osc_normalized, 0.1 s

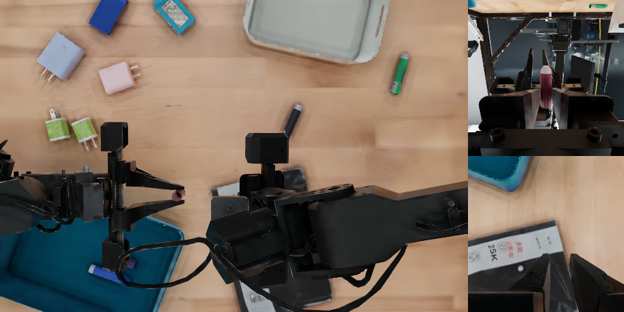R -89 -24 128, 1 36 -93, 100 -2 0, 16. L -75 67 157, -1 -100 -3, 100 -1 1, 13. Camera 4 -3 858, -4 -1 -100, -1 -100 1

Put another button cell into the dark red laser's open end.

[-0.008, -0.040, -0.038, -0.021, 0.002, 0.003, 0.60, 0.000, 0.000, 0.000, 0.000, 0.000, 0.000, 1.00]
